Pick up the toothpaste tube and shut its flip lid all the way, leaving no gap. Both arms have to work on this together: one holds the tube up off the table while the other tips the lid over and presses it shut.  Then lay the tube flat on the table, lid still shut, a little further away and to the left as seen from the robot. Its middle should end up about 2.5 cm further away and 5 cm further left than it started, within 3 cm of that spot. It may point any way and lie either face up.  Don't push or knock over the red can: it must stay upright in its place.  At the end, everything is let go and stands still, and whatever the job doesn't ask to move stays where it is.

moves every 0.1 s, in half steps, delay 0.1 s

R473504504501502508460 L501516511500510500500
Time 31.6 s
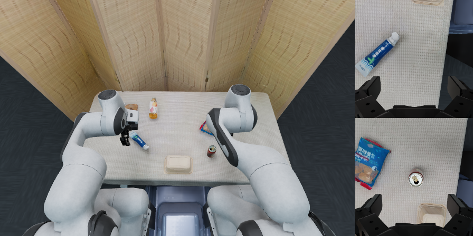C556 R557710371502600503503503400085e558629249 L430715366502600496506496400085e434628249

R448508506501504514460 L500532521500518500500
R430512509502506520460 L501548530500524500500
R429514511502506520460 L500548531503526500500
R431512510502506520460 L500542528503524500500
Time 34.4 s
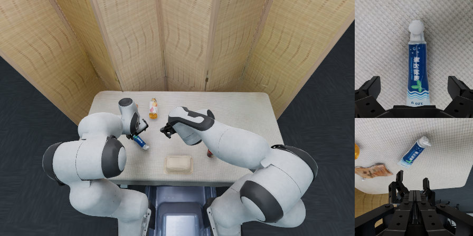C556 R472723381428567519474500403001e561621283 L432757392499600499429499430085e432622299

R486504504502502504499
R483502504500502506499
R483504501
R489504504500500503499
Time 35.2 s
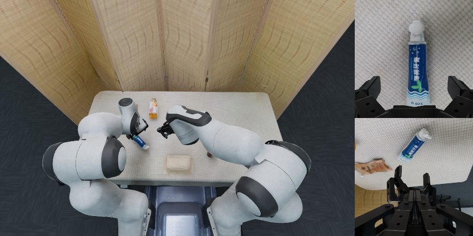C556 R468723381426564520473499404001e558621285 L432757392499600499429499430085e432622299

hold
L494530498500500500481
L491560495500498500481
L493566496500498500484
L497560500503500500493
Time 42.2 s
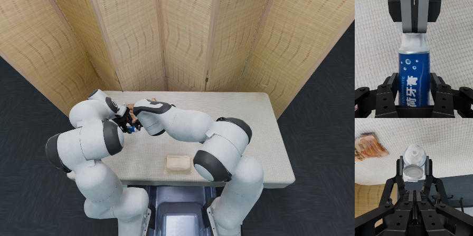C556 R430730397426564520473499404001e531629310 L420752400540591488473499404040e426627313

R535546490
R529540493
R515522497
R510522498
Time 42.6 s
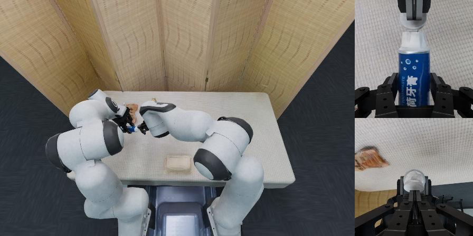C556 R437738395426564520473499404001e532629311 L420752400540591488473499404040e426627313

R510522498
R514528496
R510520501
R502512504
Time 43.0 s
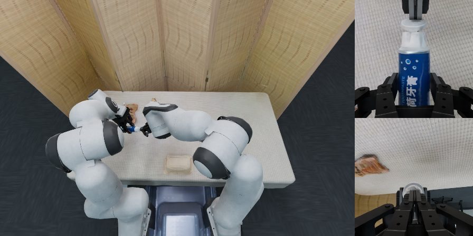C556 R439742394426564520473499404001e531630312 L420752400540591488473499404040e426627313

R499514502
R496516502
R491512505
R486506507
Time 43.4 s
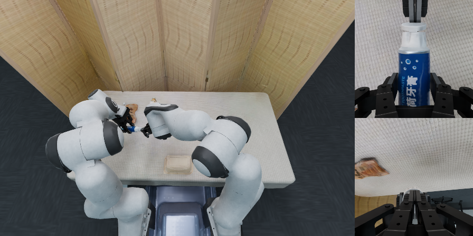C556 R439745394426564520473499404001e531630313 L420752400540591488473499404040e426627313

R484506507
R489506504
R493504502
R495504503 L506500500
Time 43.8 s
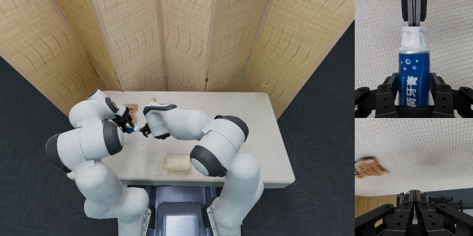C556 R438745395426564520473499404001e530631314 L419752400540591488473499404040e426627313

R495502503 L504498498
R493502502 L504498498
R493502502 L504498498
R493502502 L504498498
R493502502 L504498498
R493502502 L504498498
R493502502 L504498498
R493502502 L504498498
R493502502 L504498498
R493502502 L504498498
R493502502 L504498498
R519490495 L504506498500500503490
R543478489 L504514498500500506490
R565468481 L499536502504500517490
R566466480 L490550502508500525490
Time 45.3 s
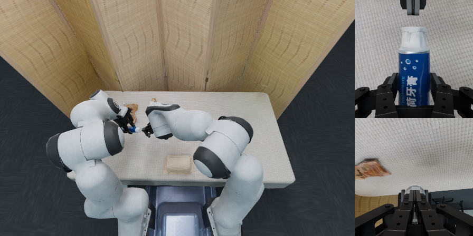C556 R444743394426564520473500404001e533629311 L421754400537592488472499404040e427627313

R545480483 L492544501506500521490
R543480486500500500540 L494542500506498521490
R551476486500500500540 L488544505508498525490
R548476486500500500540 L493542502506500521490
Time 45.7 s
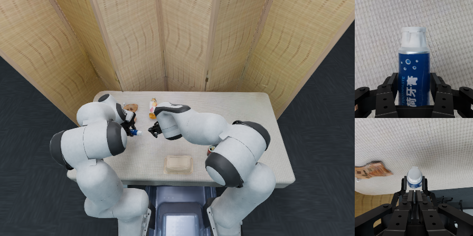C556 R455738390426564521473500404009e541625304 L420763400523597492473499404040e429627314

R541478485499498502540 L497546500506500521490
R534484487500498500540 L486544507509500526490
R525490492500500500540 L489532504506500521490
R510492498499500502540 L497530500504498511490
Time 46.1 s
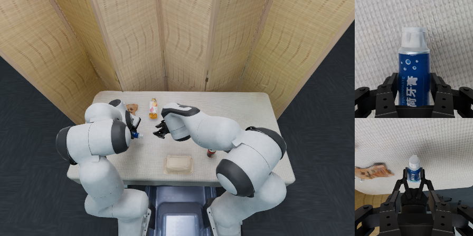C556 R463734388426564520473500404043e548622298 L420772400507600497472499404040e431629318

R494500500499500502538 L489524507504498508490
R496502505500500500530 L489532504504500511490
R499500504500500500521 L497532503504500508490
R499500502500500500512 L496516505
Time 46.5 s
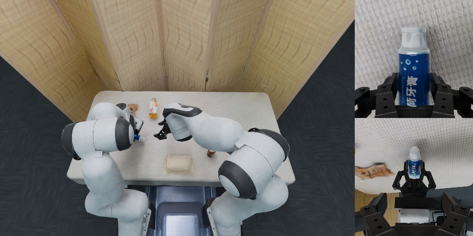C556 R464733387426564520473499404077e549622296 L420778400501600498473499404040e432631322

R499502502 L490512502
L492512504
L496518505
L498518506
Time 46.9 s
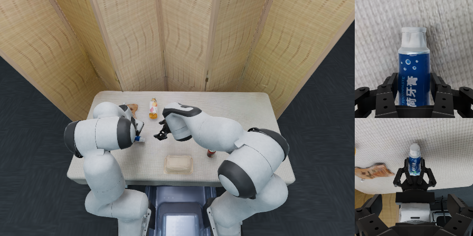C556 R464733388426564520473499404085e549622297 L419781400500600499473499404040e433632324

L496516505
L493508505
L493504505
L495502503
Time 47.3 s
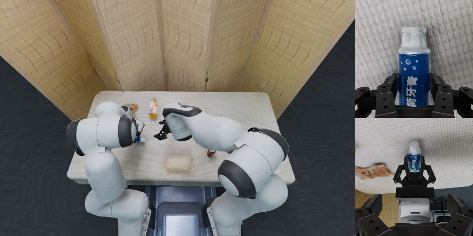C556 R464733388426564520473499404085e549622297 L420783400500600499473499404040e433633326

L496502505
L496502505
L496502505
L497502503
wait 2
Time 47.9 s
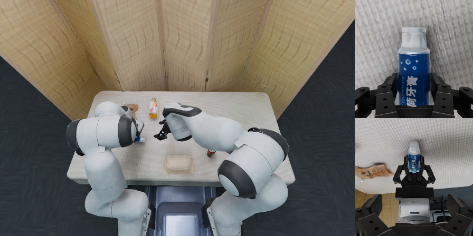C556 R464733388426564520473499404085e549622297 L419783400500600499473500404040e433633326

L499502502499500502526
L499502502499500502526
L498502499499500502526
L498500499500500500520
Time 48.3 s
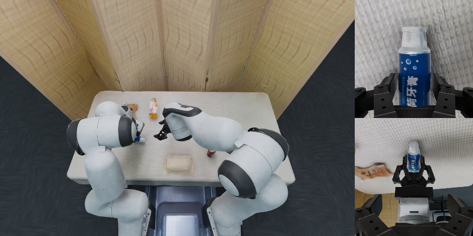C556 R464733388426564520473499404085e549622297 L419784401500600499473499404050e433633327

L500496500500500500512
L501496498
hold
hold
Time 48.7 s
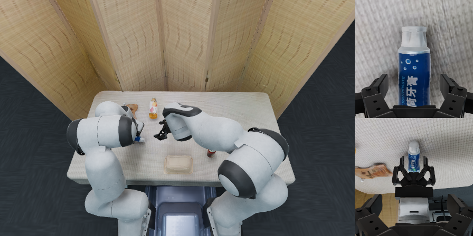C556 R464733388426564520473499404085e549622297 L419784401500600499473499404066e433633326

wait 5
L500468500
L500434500
L500404500500500500519
L500402497500500500519
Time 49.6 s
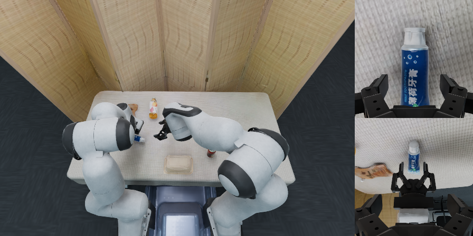C556 R464733388426564520473499404085e549622297 L419774401500600499473499404068e432630320

L500412497500500500516
L500416497500500500508
L498452499
L500488500
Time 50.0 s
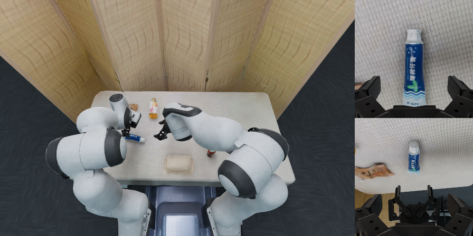C556 R464733388426564520473499404085e549622297 L419756400500600500473500404085e430624305

L502512501
L502508504
L500498503
hold
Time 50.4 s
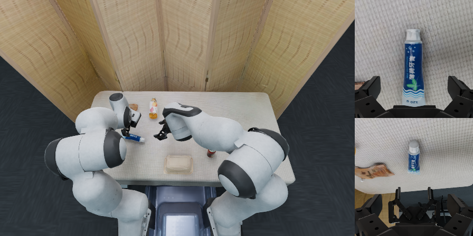C556 R464733388426564520473499404085e549622297 L419756400500600499473499404085e430624305

hold
hold
hold
hold
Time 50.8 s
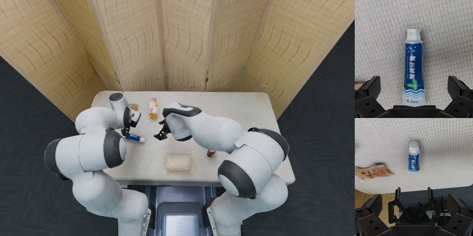C556 R464733388426564520473499404085e549622297 L419756400500600499473499404085e430624304

hold
hold
hold
hold
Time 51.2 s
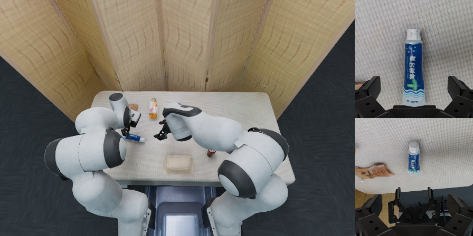C556 R464733388426564520473499404085e549622297 L419756400500600499473499404085e430624304

hold
hold
hold
hold
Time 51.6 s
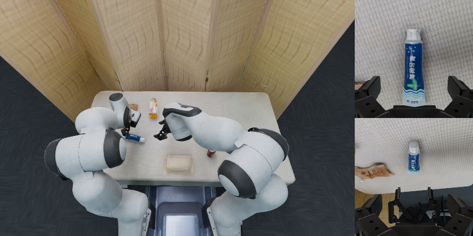C556 R464733388426564520473499404085e549622297 L419756400500600499473499404085e430624304

done
